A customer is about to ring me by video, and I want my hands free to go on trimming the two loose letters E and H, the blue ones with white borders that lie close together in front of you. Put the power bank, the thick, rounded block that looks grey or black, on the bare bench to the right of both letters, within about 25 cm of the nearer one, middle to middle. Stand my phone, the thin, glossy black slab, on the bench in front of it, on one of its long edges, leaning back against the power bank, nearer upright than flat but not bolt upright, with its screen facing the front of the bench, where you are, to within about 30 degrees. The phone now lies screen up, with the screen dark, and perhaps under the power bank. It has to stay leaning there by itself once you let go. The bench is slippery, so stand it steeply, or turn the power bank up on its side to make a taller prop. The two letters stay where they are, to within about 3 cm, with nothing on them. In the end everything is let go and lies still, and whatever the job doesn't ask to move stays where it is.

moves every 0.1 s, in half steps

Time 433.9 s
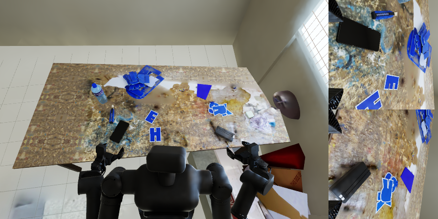C562 R608788334472560575594500535106e574764222 L415791337521562575597498474105e420745207

R501504507497496497500
R504510513493490495500
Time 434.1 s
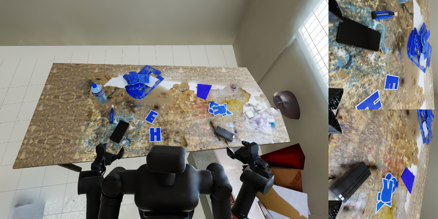C562 R608788334471561574593500537106e577764222 L415791337521562575597498474105e420745207

R509520530485480489493
R512530543478470482493e617462537
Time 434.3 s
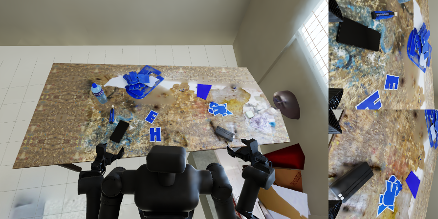C562 R609791338468567567590498544104e585761225 L415791337521562575597498474105e420745207

R514536557473460476493e643446562
R518546562469456474500
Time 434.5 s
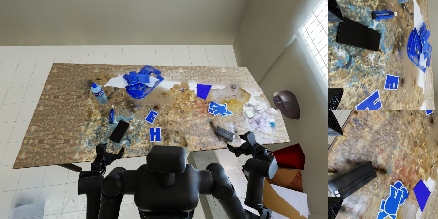C562 R611795343466576556582495557098e599756232 L415791337521562575597498474105e420745207

R518546567467454473500
R519546569467452473500
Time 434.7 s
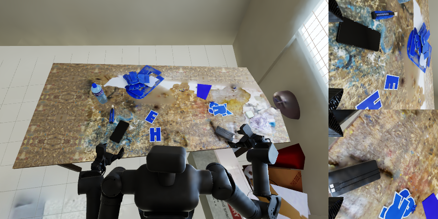C562 R612798348465582545574495567098e610751240 L415791337521562575597498474105e420745207

R518542562470458476500
R520536552473464479500
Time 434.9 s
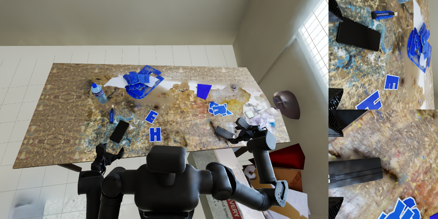C562 R614803356467591527560498580098e620741255 L415791337521562575597498474105e420745207

R513524535481476485500
R510514523489486488500
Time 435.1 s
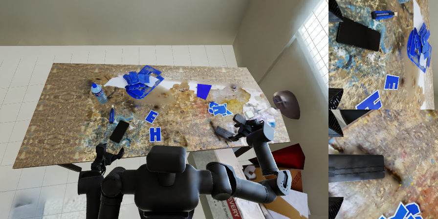C562 R615805359470594519554500584098e624736263 L415791337521562575597498474105e420745207

R502508511496494496500
R501502504
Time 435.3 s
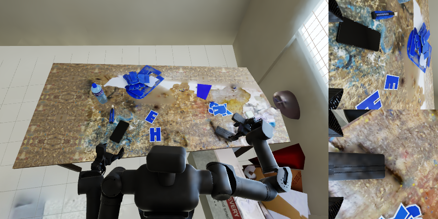C562 R616806360471594518552500585098e625735265 L415791337521562575597498474105e420745207

hold
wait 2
R497514503
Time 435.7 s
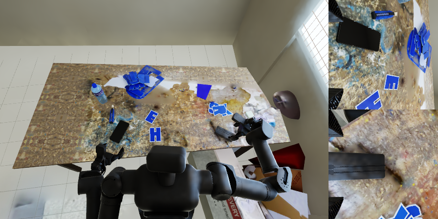C562 R616806360471594518552500585098e624735265 L415791337521562575597498474105e420745207

R493528507
R480556510
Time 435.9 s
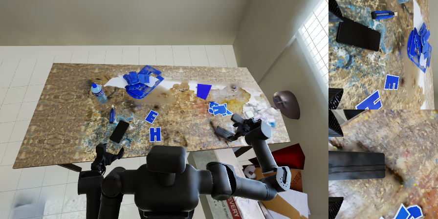C562 R615810361471594518552500585098e624736266 L415791337521562575597498474105e420745207

R474576516
R474578513
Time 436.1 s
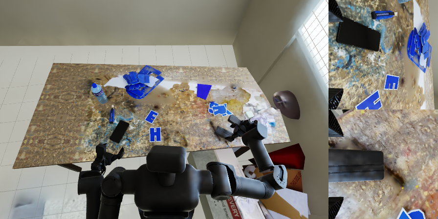C562 R612818362471594518552500585098e623739268 L415791337521562575597498474105e420745207

R477568513
R484542509
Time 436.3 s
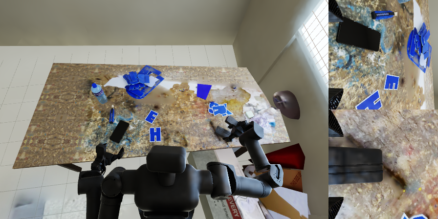C562 R610824363471594518552500585098e621742270 L415791337521562575597498474105e420745207

R488524505
R498508504
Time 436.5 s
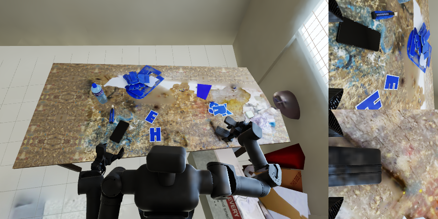C562 R609826364471594517552500585098e620744270 L415791337521562575597498474105e420745207

hold
hold
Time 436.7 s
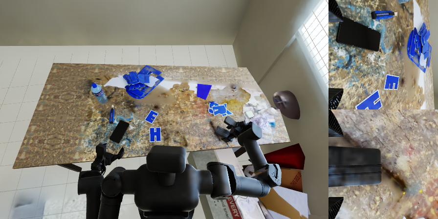C562 R609826364471594517552500585098e620744271 L415791337521562575597498474105e420745207

hold
R500500503500500500460
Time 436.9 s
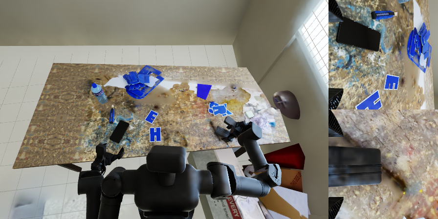C562 R609826364471594518552500585096e620744271 L415791337521562575597498474105e420745207

R500500503500500500460
R500500500500500500460
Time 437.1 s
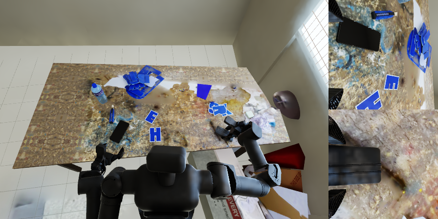C562 R609826364471594518552500585069e620744271 L415791337521562575597498474105e420745207

R499500499500500500460
R500500500500500500460
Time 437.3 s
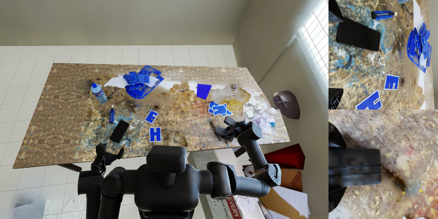C562 R609826364471594518552500585061e620744271 L415791337521562575597498474105e420745207

R500500500500500500460
R500500500500500500460
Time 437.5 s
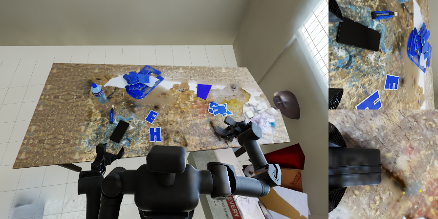C562 R609826364471594518552500585062e620744271 L415791337521562575597498474105e420745207

hold
R500490500
R500480500
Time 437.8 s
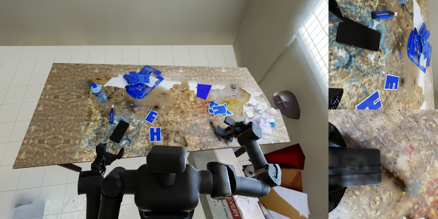C562 R609826363471594517552501585062e620744271 L415791337521562575597498474105e420745207

R480458505500496500490
R461440511501490501490
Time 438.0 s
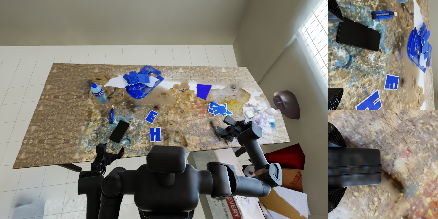C562 R608823363471594516552501585062e621743270 L415791337521562575597498474105e420745207

R423440516503482500490
R400448521503478500490
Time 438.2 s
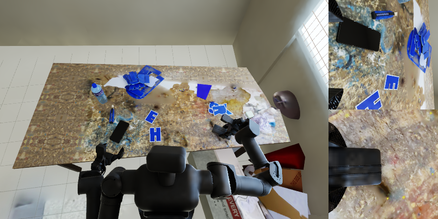C562 R599817364470594514546501589062e621742273 L415791337521562575597498474105e420745207

R373466521501472501490
R370480524503472500490
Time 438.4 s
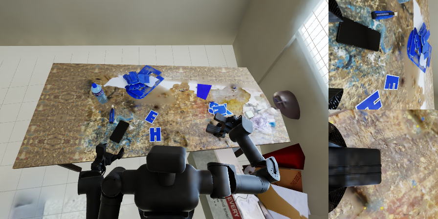C562 R591815366469594512540501592062e620743275 L415791337521562575597498474105e420745207

R363488522503472500490
R363490522501472501490
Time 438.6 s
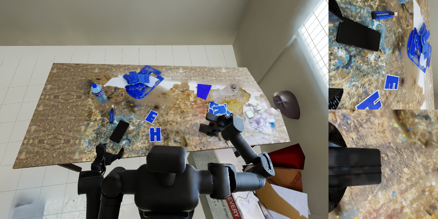C562 R574815368468594508529501596062e616747282 L415791337521562575597498474105e420745207

R363492522503472503490
R364492523503472503490
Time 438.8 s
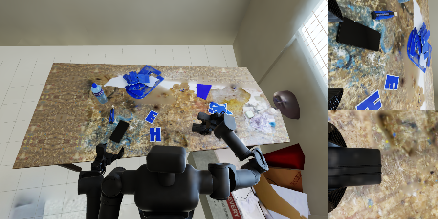C562 R561815369467594506519501598062e612751289 L415791337521562575597498474105e420745207

R366492519501472501490
R367494521501472501490
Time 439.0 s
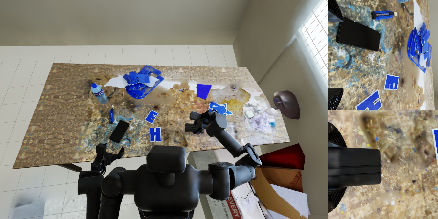C562 R548814371466594503510501599062e606754295 L415791337521562575597498474105e420745207

R377506520501474501490
R386516517501476501490
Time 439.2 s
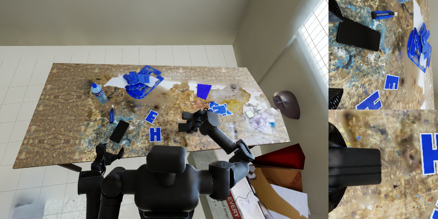C562 R536816373466594500501501600062e600757301 L415791337521562575597498474105e420745207

R410530514500480500490
R427540512500484500490
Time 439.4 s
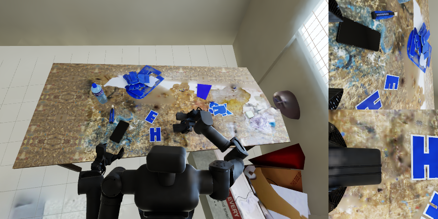C562 R528820374466594498495501600062e594759305 L415791337521562575597498474105e420745207

R460540509500492500490
R479534503
